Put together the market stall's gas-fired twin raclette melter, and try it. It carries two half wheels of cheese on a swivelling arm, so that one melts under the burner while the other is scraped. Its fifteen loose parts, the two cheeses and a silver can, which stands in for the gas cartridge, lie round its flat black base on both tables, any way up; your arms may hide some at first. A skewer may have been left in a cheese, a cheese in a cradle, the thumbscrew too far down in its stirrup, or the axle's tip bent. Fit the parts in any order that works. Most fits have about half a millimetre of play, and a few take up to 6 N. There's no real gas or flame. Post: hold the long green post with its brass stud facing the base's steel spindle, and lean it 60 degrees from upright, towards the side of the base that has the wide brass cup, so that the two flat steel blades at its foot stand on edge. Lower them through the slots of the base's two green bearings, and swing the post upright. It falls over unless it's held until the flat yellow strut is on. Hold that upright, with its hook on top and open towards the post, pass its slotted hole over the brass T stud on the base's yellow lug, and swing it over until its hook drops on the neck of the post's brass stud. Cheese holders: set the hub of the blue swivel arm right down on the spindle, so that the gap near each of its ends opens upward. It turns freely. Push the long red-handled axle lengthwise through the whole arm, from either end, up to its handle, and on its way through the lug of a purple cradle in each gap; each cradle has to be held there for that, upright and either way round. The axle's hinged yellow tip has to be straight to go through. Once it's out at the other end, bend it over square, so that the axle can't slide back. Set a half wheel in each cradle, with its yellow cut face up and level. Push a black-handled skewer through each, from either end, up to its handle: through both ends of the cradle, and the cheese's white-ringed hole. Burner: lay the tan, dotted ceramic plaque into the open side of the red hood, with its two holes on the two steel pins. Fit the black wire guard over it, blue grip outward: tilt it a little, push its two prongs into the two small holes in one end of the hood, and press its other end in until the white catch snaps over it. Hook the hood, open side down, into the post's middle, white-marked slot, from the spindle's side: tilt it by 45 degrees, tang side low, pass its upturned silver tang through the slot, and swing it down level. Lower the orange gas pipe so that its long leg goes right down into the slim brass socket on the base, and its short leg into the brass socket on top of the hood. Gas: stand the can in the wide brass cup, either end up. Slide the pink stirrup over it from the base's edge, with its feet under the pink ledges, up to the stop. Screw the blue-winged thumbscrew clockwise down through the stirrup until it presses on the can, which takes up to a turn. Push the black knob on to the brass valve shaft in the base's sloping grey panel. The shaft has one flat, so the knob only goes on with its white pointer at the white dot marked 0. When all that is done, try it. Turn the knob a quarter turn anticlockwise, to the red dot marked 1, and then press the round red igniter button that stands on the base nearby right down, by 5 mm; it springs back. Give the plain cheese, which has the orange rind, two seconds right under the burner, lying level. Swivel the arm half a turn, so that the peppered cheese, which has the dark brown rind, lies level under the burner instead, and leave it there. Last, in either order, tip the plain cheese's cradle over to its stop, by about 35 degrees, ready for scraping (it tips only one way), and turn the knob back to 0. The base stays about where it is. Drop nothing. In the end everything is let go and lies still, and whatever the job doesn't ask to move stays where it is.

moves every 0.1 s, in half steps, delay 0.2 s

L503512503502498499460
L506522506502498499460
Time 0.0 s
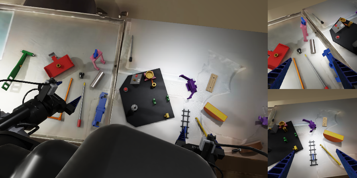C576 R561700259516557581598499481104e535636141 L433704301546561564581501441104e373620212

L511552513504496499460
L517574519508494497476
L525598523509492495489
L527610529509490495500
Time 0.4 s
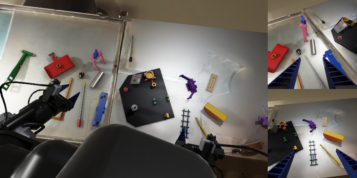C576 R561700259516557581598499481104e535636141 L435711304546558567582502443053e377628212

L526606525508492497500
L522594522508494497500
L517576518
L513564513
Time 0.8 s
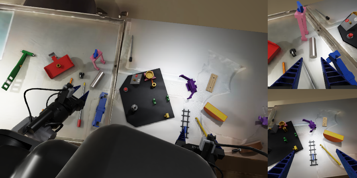C576 R561700259516557581598499481104e535636141 L441731309543551574585503448047e389646215

L508542510
L506528504
L503514501
L501506497
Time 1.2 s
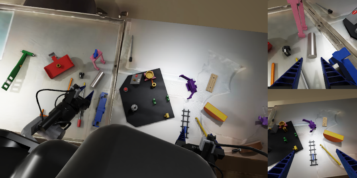C576 R561700259516557581598499481104e535636141 L443742312543551575586503449047e396653221

hold
hold
L504506507
L509512514
L514514523
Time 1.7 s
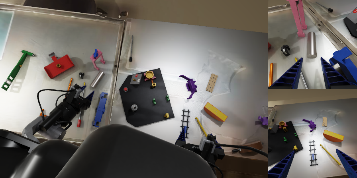C576 R561700259516557581598499481104e535636141 L444744312543551575586503449047e397654223

L515518525
L515518526
L515518526498498501500
L515516525
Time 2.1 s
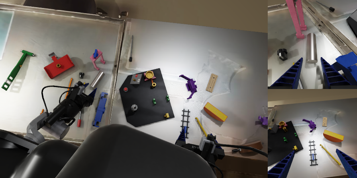C576 R561700259516557581598499481104e535636141 L446747317543551575586503449047e399657227

L512516523
L508514518
L509512514
L504506507
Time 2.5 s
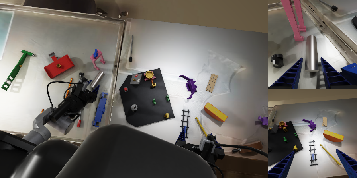C576 R561700259516557581598499481104e535636141 L449750322542551575586503449047e403660232

hold
hold
hold
L500502500500500500460
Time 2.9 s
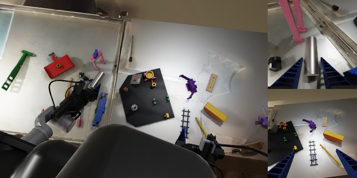C576 R561700259516557581598499481104e535636141 L450751323542551575586503449047e404660234

L500502500500500500460
L500500500500500500468
L502500499500500500470
L502500499500500500470
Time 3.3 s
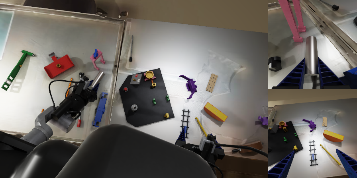C576 R561700259516557581598499481104e535636141 L450751323542551575586504449030e404660234

L500500500500500500470
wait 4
L500486500
L500472500
L510458505491498493490
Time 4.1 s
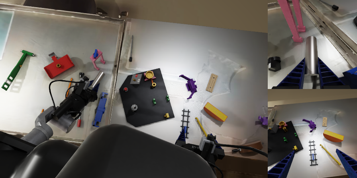C576 R561700259516557581598499481104e535636141 L450751323542552575586503449030e404660233

L521454505481498488490
L540452505466496482490
L554456503452494476490
L562448508452492476490
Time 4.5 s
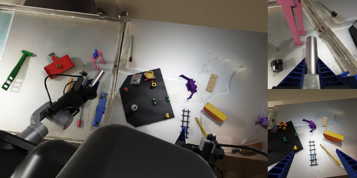C576 R561700259516557581598499481104e535636141 L452744323543559569587492452030e398657233

L560448509450492479490
L560448509449488482490
L559448511451486485490
L563444510449482486490
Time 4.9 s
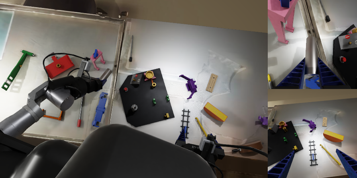C576 R561700259516557581598499481104e535636141 L462736323549574545587461469030e393652246

L559444511450480490490
L560446513451478494490
L559450511450474496490
L561450513451470500490
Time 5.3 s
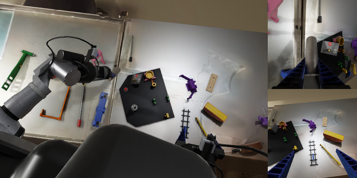C576 R561700259516557581598499481104e535636141 L475726323551583521585447501030e399652261

L563452510452468502490
L567456511457464504490
L567460511458460508490
L568466506463458510490
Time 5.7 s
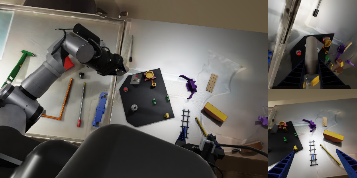C576 R561700259516557581598499481104e535636141 L486717324549587502581454535030e410651274

L566470507467456514490
L567480504469456515490
L566486507474452515490
L565496505475450515490
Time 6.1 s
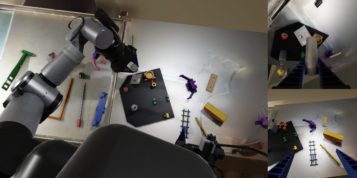C576 R561700259516557581598499481104e535636141 L501709326542590491563478575030e428647284

L563504506480450515490
L556512504484454514490
L552516503487460511490
L532532502490474508490
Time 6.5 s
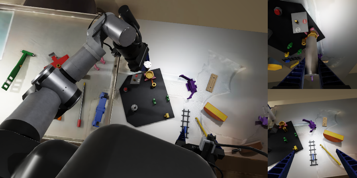C576 R561700259516557581598499481104e535636141 L514709328535593490531498595030e442645287

L517542500495486504490
L502538499497494503490
L501526497e502492506
L502512499e496492508
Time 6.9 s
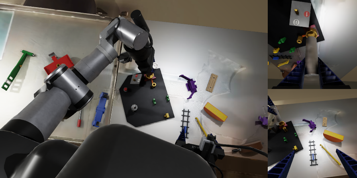C576 R561700259516557581598499481104e535636141 L520716328533594490514505599030e451643287

L495506504
hold
hold
hold
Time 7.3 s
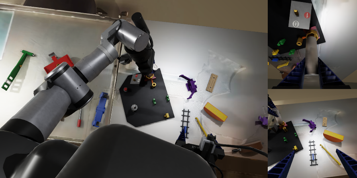C576 R561700259516557581598499481104e535636141 L520718328532594490514506599030e451642288

hold
L500502500
L500504500
L498506501
L500508500502500499490
L502508499
L501508497
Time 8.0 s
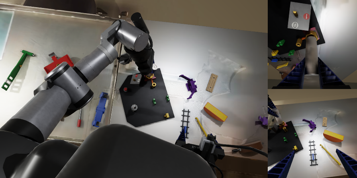C576 R561700259516557581598499481104e535636141 L520719328532594490514506599030e451642288

L504506499
L503508497e496494506
L504504499501500497490e487496506
L498504501501500496490
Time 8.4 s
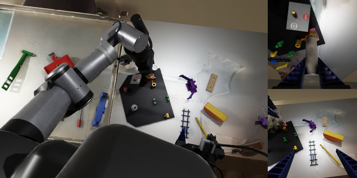C576 R561700259516557581598499481104e535636141 L521721328533594491514505599030e451642287

L497500499501500489490
L496500499502500487490
L494500500504500486490
L494498500503500484490
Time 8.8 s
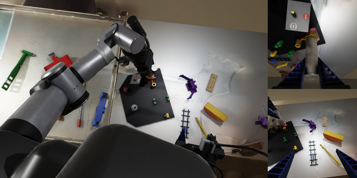C576 R561700259516557581598499481104e535636141 L520721328538592491514504599030e447643288

L494498500503500484490
L494500500503500484490
L496498499501500491490
L500498500
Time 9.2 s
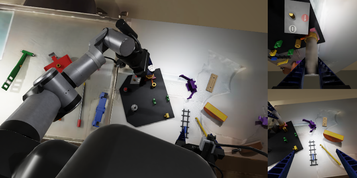C576 R561700259516557581598499481104e535636141 L519722328547588493514500599030e441647285

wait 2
L500500500
L498504501
L498508501
L498510501
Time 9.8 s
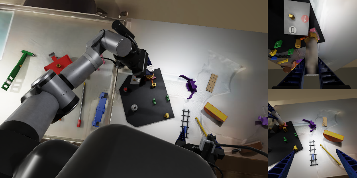C576 R561700259516557581598499481104e535636141 L518722328550587493514500599030e439648284

L498510501
L500508500
L500506500
L500506500
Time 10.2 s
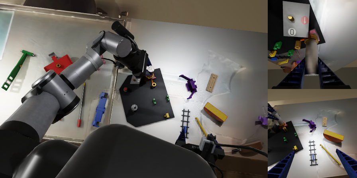C576 R561700259516557581598499481104e535636141 L518723328550586493514500599030e440648284

L498506501
L500500500
hold
hold
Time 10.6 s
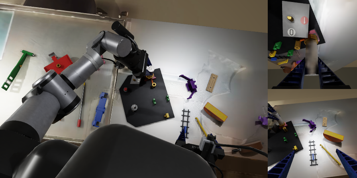C576 R561700259516557581598499481104e535636141 L518724328550586493514500599030e440648284

hold
L500500500500502500514
L500500500500500500509
L500500500500500500507
hold
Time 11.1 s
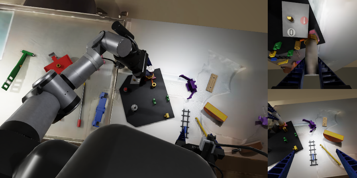C576 R561700259516557581598499481104e535636141 L518724328550587493514500599035e440648284

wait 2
L496488499
L487476500
L473458503
L466444505
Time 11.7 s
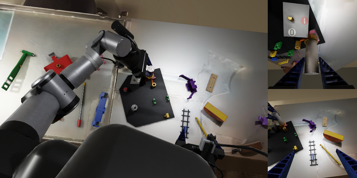C576 R561700259516557581598499481104e535636141 L517722328549587493515500599039e438648284

L444466504
L425492498
L394510494
L378512496
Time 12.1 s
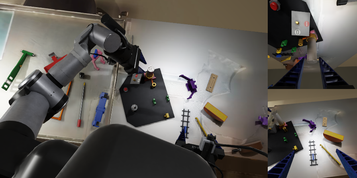C576 R561700259516557581598499481104e535636141 L508715329550586493515500599039e428648284

L367516495499494503500
L369514494499488504500
L369514494499480511500
L370514496500470517500
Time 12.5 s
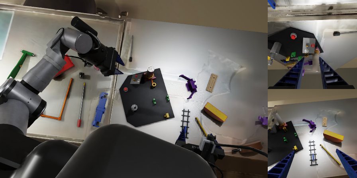C576 R561700259516557581598499481104e535636141 L482718328549587494512500599039e411649277

L372514496501466516500
L370512496503466516500
L367514495503464516500
L370512496505464513500
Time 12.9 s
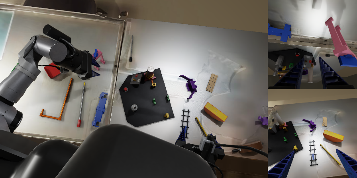C576 R561700259516557581598499481104e535636141 L454721327539592504490500599039e395646266

L369514494505464513500
L367514495506464513500
L367514495508464512500
L365514496508462512500
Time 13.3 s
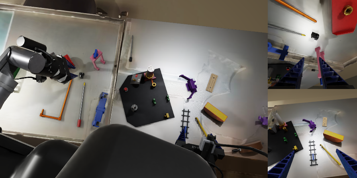C576 R561700259516557581598499481104e535636141 L426724326526595516464494593039e384642254

L365512496508462510500
L363516494510462509500
L362518493511460509500
L363518490511460507500
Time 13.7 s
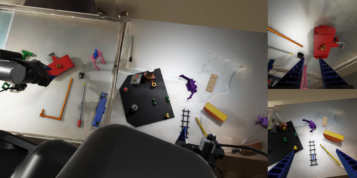C576 R561700259516557581598499481104e535636141 L402726326515595527444486582039e379639244

L362516493511462507500
L362516493513462506500
L377516492515466506500
L389516490512468504500
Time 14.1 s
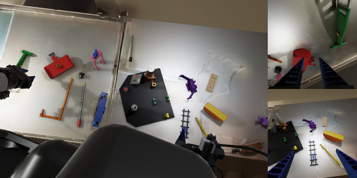C576 R561700259516557581598499481104e535636141 L371729326499592539423474559039e379640236

L413512492509474501500
L431508496509480501500
L453506497506488500500
L469506496502492499500
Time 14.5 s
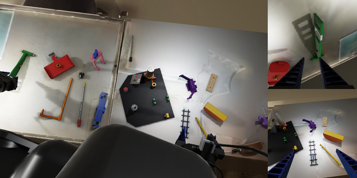C576 R561700259516557581598499481104e535636141 L350732325488588546414468540039e380641235

L483502500
L494498500
hold
hold
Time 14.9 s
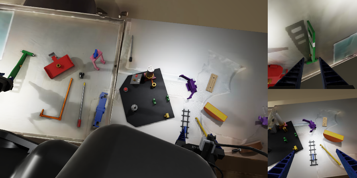C576 R561700259516557581598499481104e535636141 L345733324486587546413467536039e381642237

hold
hold
L496508506502500499493
L493516511502500499493
L489526512
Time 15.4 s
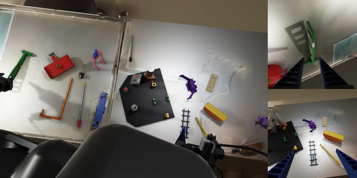C576 R561700259516557581598499481104e535636141 L345733324486587547413467535038e381642237

L489530512
L491530511
L493528511
L497524510
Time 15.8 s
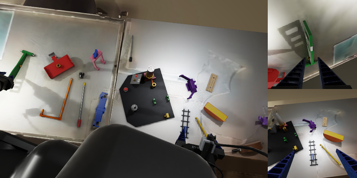C576 R561700259516557581598499481104e535636141 L343737327486587548413467535033e383644244

L498520505
L498514501
L499508498
L499504498
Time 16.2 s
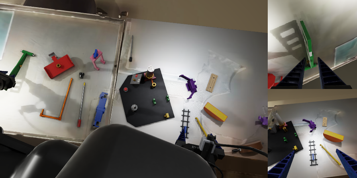C576 R561700259516557581598499481104e535636141 L342741330486587547413467535033e385645250

hold
hold
hold
hold
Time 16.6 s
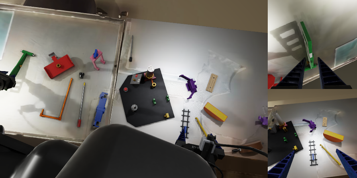C576 R561700259516557581598499481104e535636141 L342741330486587547413467535033e386645251

hold
hold
L500500500500500500467
L500500500500500500467
L500500500500500500482
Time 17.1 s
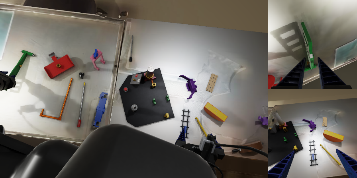C576 R561700259516557581598499481104e535636141 L342742329486587547412467535025e386645251

L499500498500500500495
L499500498500500500495
L500500500500500500495
hold
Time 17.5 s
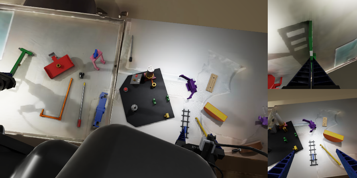C576 R561700259516557581598499481104e535636141 L342742329486587547412467535005e386645251

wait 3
R489496504502496506460 L500486500
R478494510501492510460 L500474500
R455484522502480518460 L515456499498508501495
R430478530501468527460 L529444498497512497495
R417472535498454526472 L556434491492522494495
